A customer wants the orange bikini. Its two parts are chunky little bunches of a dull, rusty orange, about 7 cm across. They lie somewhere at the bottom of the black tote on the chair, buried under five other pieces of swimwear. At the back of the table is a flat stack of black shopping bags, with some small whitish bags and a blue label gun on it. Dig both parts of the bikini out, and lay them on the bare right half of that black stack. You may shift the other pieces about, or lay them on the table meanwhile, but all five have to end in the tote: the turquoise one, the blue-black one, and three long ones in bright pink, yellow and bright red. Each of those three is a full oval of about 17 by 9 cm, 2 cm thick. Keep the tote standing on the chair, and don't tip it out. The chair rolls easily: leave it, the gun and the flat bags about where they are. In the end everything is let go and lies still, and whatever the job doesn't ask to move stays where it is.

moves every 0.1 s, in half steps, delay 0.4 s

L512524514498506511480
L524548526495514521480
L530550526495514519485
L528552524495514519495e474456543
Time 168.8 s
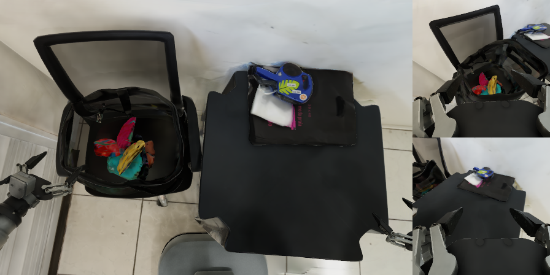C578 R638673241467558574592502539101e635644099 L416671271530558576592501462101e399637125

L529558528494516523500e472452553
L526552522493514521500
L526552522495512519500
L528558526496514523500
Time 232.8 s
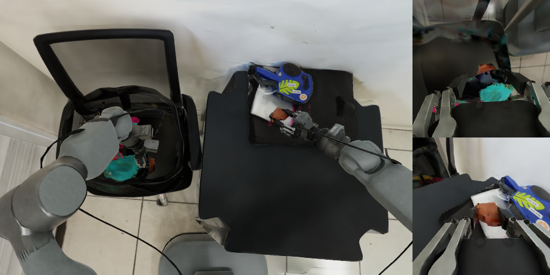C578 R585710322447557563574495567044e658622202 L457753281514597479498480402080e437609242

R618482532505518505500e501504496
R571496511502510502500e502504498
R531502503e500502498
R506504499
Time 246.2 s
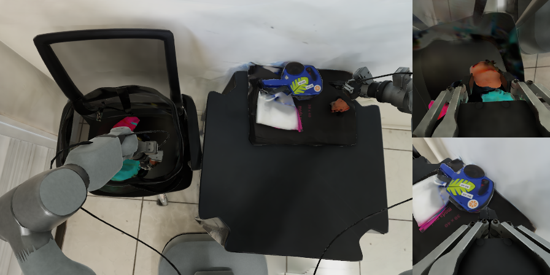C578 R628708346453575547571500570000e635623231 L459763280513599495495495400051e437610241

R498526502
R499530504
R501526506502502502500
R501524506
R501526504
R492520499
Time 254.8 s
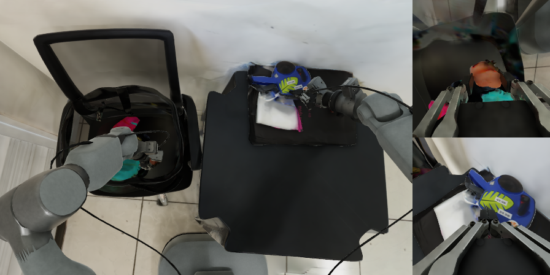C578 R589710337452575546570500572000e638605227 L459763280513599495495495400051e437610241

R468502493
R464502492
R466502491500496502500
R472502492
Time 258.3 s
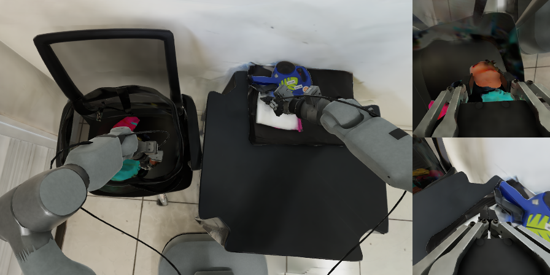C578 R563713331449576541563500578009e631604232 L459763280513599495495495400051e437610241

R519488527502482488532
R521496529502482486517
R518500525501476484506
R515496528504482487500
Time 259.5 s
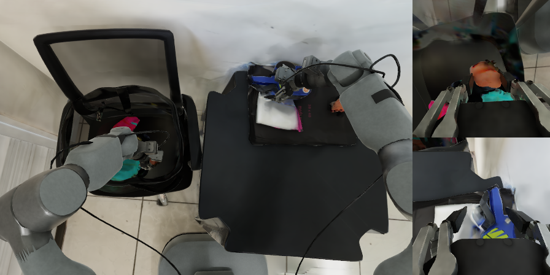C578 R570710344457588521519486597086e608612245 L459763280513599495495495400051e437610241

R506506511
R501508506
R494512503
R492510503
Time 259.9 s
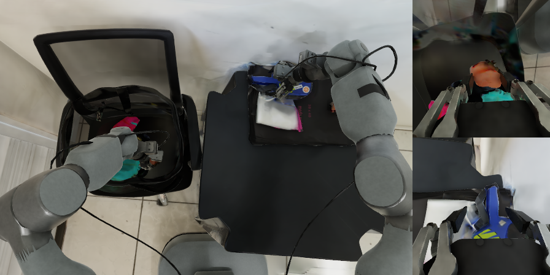C578 R570712347459589518511485598086e601619248 L459763280513599495495495400051e437610241

R496508503
R496506503
R494506503
R494508503
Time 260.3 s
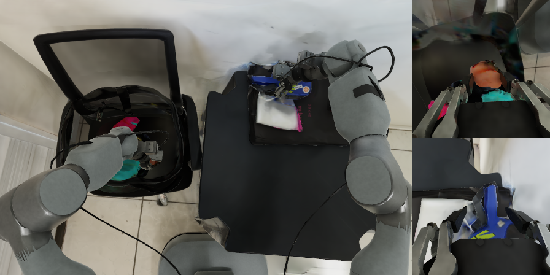C578 R570714348459590519511485598086e599623248 L459763280513599495495495400051e437610241

R494508503
R496508503
R494506503
R494508503
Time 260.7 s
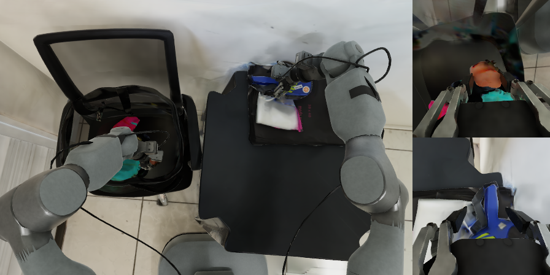C578 R569716348459589519511485598086e598625248 L459763280513599495495495400051e437610241

R496508503
R496508503
R498502502
hold
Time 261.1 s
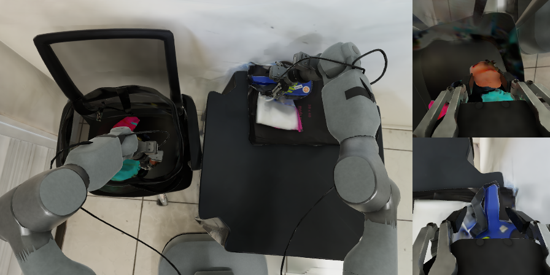C578 R569718348460589519511485598086e596628249 L459763280513599495495495400051e437610241

hold
hold
R498498502500500500492
R498498500500500500492
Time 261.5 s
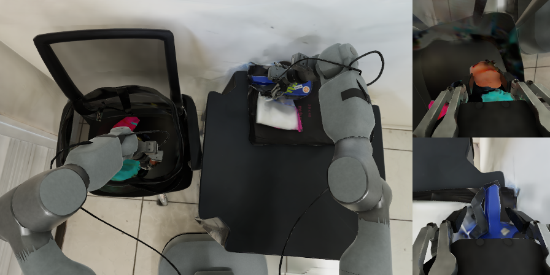C578 R568719349460590519511485598086e594631249 L459763280513599495495495400051e437610241

R500498500500500500484e504492499
R502498498500500500484
R504498501500500498484
R504498499500500498484
R503500504500502500484e502498500
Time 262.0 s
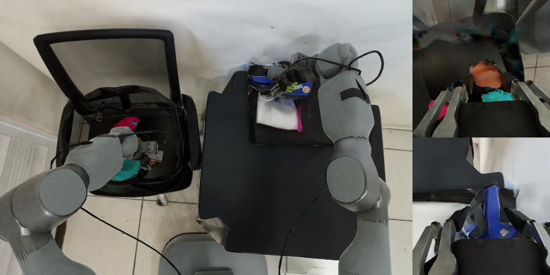C578 R568719349459589519511485598076e594631249 L459763280513599495495495400051e437610241

R502500498500500500488
R501502506500508500493e514478500
R503502506498514498500e520470499
R503502508500516500500
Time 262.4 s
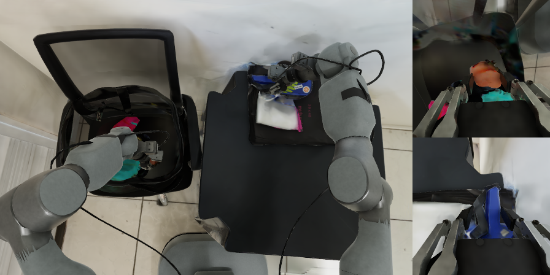C578 R568718349459589519512485598056e595629249 L459763280513599495495495400051e437610241

R505500507500514500500
R505500507500514500500
R502500510500514500500
R501500506500510500500
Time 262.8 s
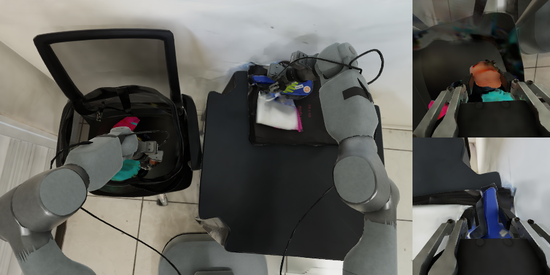C578 R568718351461589522519484597051e597626249 L459763279513599495495495400051e437610241

R503498506500510500500
R503498508500514502500
R504498510500514502500
R503498506500510500500
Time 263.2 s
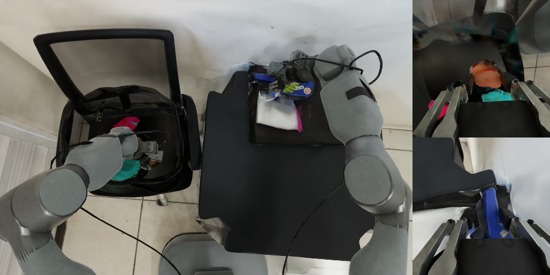C578 R569718352464590525528484595051e600622248 L459763279513599495495495400051e437610241

R501498508500512500500
R502498510500514500500
R501498508500514500500
R501498506500510502500
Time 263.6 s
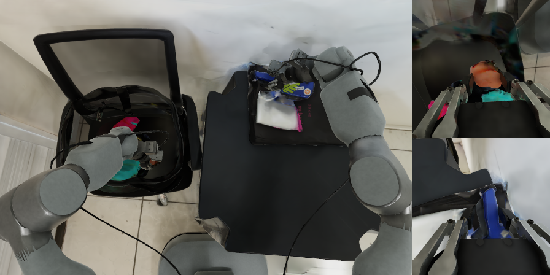C578 R569718354466590529536484592051e601620248 L459763279513599495495495400051e437610241

hold
hold
hold
hold
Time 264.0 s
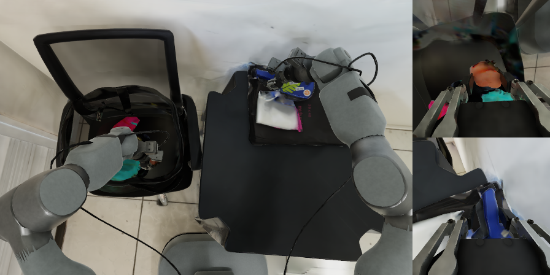C578 R570718355469590532544484588051e602619248 L459763279513599495495495400051e437610241

R496500501500508500500
R496500501500516500500
R491502497498518500500
R491502495498518500500
R491502495500510500500
R493502495
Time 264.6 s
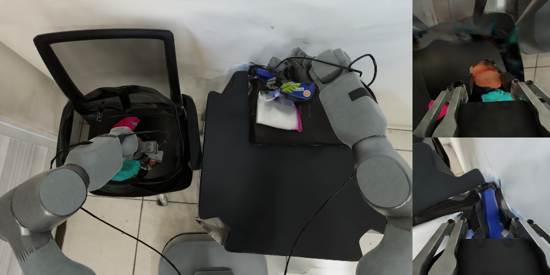C578 R570718356471589534550484585051e603617247 L459763279513599495495495400051e437610241

R495502497
R497500496
R497500496
R497502496
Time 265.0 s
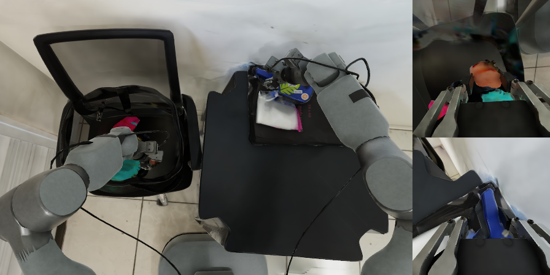C578 R569718356474589536557484581051e605615247 L459763279513599495495495400051e437610241

hold
hold
R498500498498498500532
R498500498498498500532
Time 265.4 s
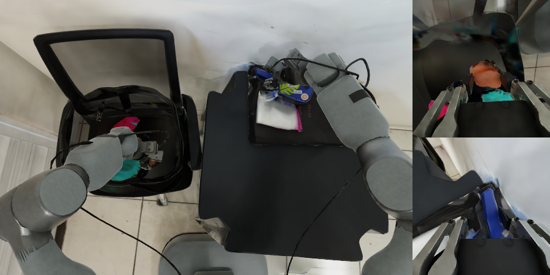C578 R569718356474589536557484581051e605615247 L459763279513599495495495400051e437610241

R503498504502500500522
R507496503502500500505
R507486495
R509474491
R511470490
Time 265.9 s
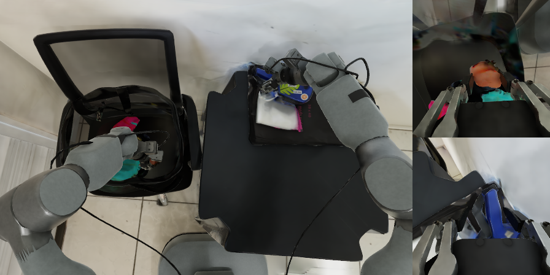C578 R569719356473589536556485581082e605614247 L459763279513599495495495400051e437610241

R508470489
R508472489
R510472488
R509480491
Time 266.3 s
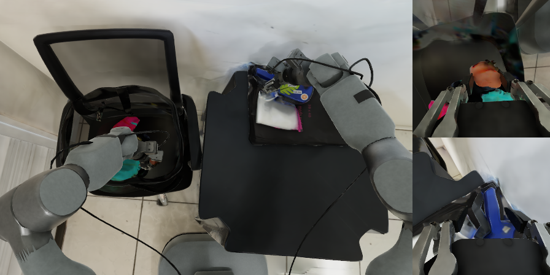C578 R570715354473589536556485581082e607611245 L459763279513599495495495400051e437610241

R510490484498502498500
R513496478495504497500
R512496474496504499500
R510494474496502499500
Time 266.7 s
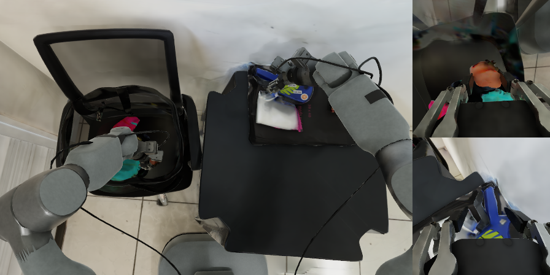C578 R572710352473589536556485581082e611606243 L459763279513599495495495400051e437610241

R512496472494502499500
R512496474494504499500
R511496478
R511498478496502499500
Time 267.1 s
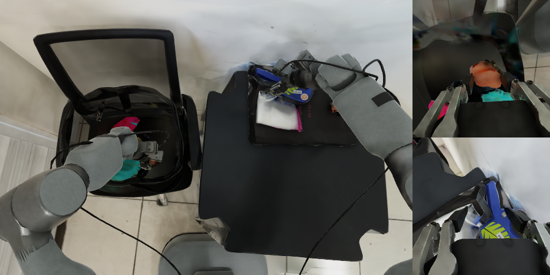C578 R574710347475591533558486580082e614603242 L459763279513599495495495400051e437610241

R512500474496502499500
R514500473496504499500e501476492
R514502473494504499500e497474494
R514502475495502497500
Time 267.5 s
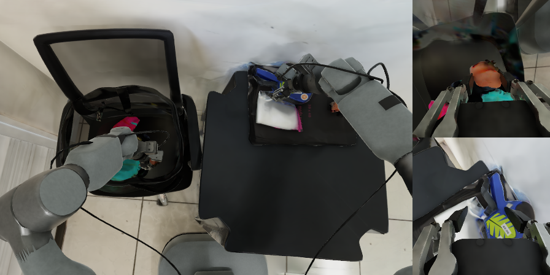C578 R576710342477592531560489579082e617600240 L459763279513599495495495400051e437610241

R512502476495502497500
R512500476496502499500
R513500480496504499500
R517502477496504499500e495480495
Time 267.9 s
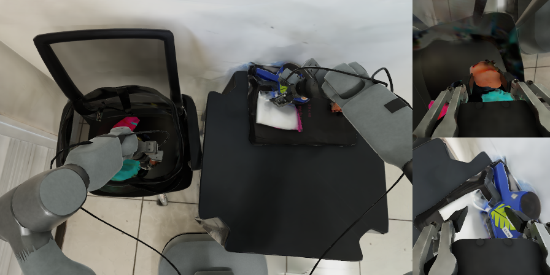C578 R579711336479594528562490578082e618596238 L459763279513599495495495400051e437610241

R514504475496502499500e491476495
R521504476495502497500
R517502477496502499500
R517502477496504499500
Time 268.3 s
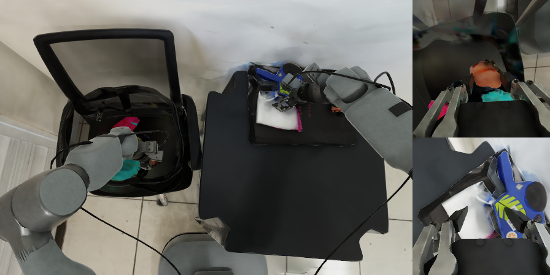C578 R581712331480595526564493577082e619594237 L459763279513599495495495400051e437610241

R515502479496504499500e491482497
R513502480496502499500e486480498
R517504479495502497500
R517504477494504499500
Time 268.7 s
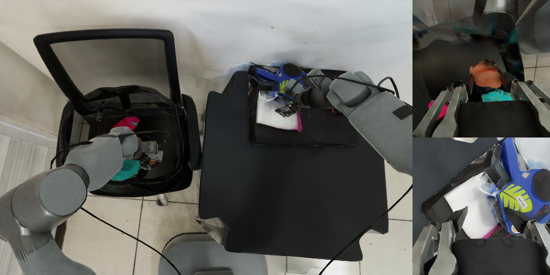C578 R585713326482596523565494576082e619590235 L459763279513599495495495400051e437610241

R516504475494504499500
R517502477e491482495
R515502479496502499500e486480498
R517502481495502497500
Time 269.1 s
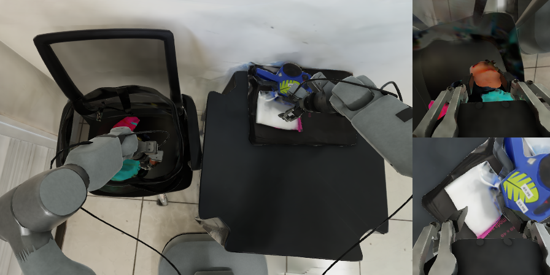C578 R588714322484597520567496574082e618588235 L459763279513599495495495400051e437610241

R508500489
R506500489498502498500
R510502488e484486501
R510502488498502500500e482484501
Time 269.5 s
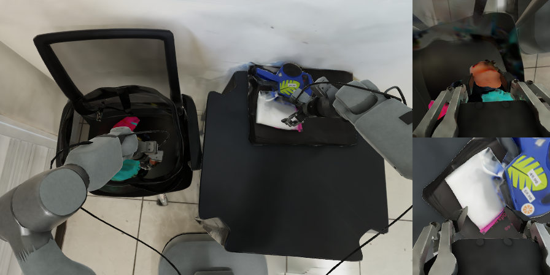C578 R591715317485597517568498573082e617585234 L459763279513599495495495400051e437610241

R512502488
R511500490498502498500
R507498491
R507498493
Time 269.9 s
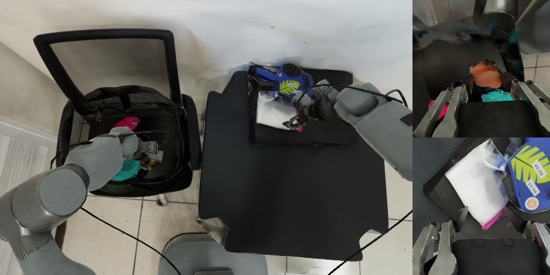C578 R593716314486598516569498572082e617584233 L459763279513599495495495400051e437610241

R507500493498502500500e482490503
R507500495e477490506
R507498495
R507498495498500498500
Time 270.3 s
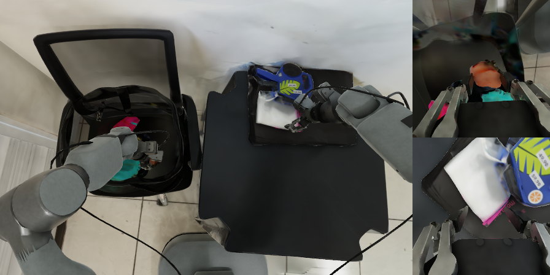C578 R594716312487598515570499572082e615582233 L459763279513599495495495400051e437610241

R503500493
R505498495
R505500495498502498500
R507500495e484492503
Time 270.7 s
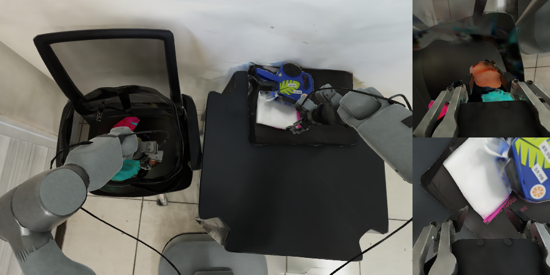C578 R595717310487598513570500571082e614581233 L459763279513599495495495400051e437610241

R506498497e482492503
R507498495
R504498497
hold
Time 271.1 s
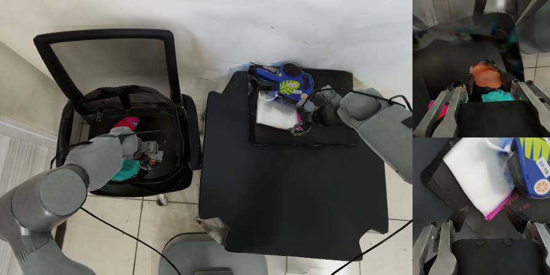C578 R596717309488599512571500570082e613580233 L459763279513599495495495400051e437610241

R501496504
R501496504
hold
hold
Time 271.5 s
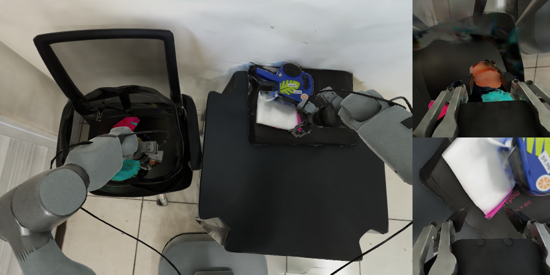C578 R597718308488599512571500570082e612580234 L459763279513599495495495400051e437610241

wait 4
R505510503
R507520505500502500500
R508522501
R504522499
R502522502
R500520500
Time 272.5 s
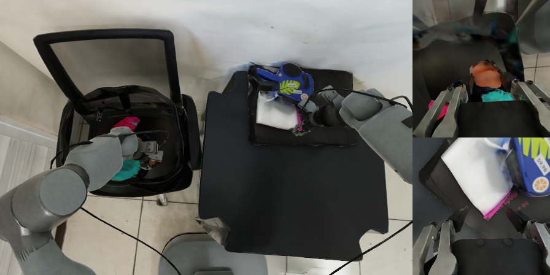C578 R598718309488599512571500570082e612581234 L459763279513599495495495400051e437610241

R494512503
R491504507
R489502508500504500500
R487502506500508500500
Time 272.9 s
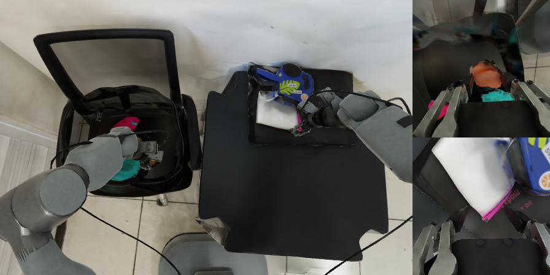C578 R599722309489599512572500570082e612583235 L459763279513599495495495400051e437610241

R486504504500506500500e483500507
R485504504498506500500e481500507
R490506502
R494504503500504500500
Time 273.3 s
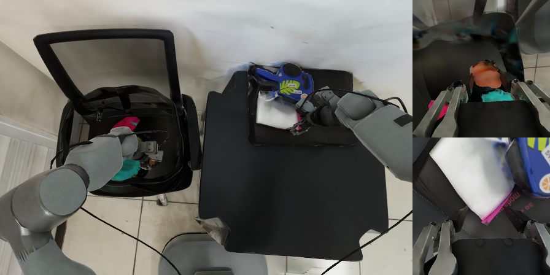C578 R597722311489599513574500567082e611584236 L459763279513599495495495400051e437610241

R492502503500506500500
R488502504500506500500
R486504504500506500500
R486504502500506500500
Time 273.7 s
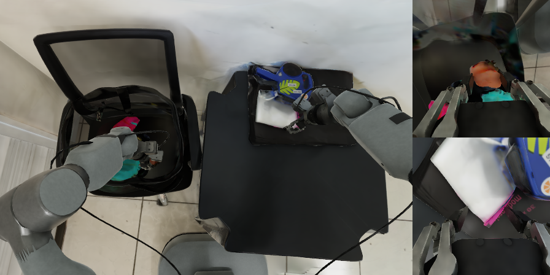C578 R595722312489599513576500565082e609584237 L459763279513599495495495400051e437610241

R488504502500506500500
R488504502500506500500
R488504502498506500500e481500507
R486504500498506500500e479500507
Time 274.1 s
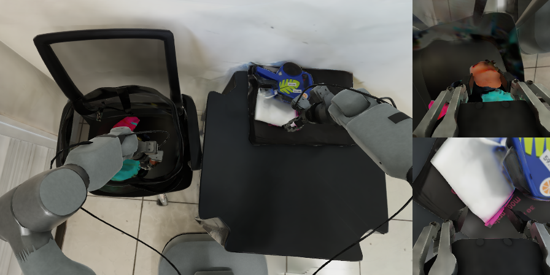C578 R594722313490599514579500561082e608584237 L459763279513599495495495400051e437610241

R494504501
R500504498
R500504498
R500504498
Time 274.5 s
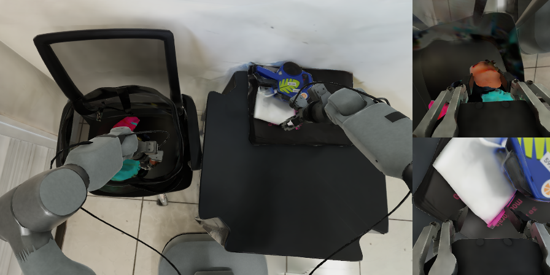C578 R592722314490599514582500557082e606584238 L459763279513599495495495400051e437610241

R500504498
hold
hold
hold
hold
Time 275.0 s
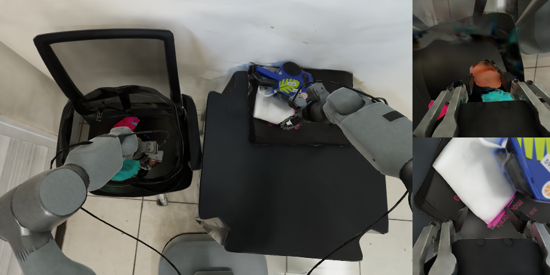C578 R591722314490599514582500557082e605584238 L459763279513599495495495400051e437610241

R502496498500500500518 L500488500500496498500
R502494498500500500518 L500476500499494496500
R503490495500500500513 L501470504502494498500
R503490495 L501468504502494498500
R505490495 L502468502499494496500
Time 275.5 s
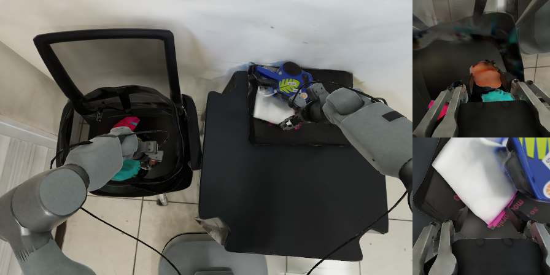C578 R591723314490599514582500557087e605584238 L459763279514599495496495400051e436609241

R505490495 L498468502499494496500
R505490495 L499470504500494498500
R503492495 L500476502
R501490494502498502500 L500476502500496498500
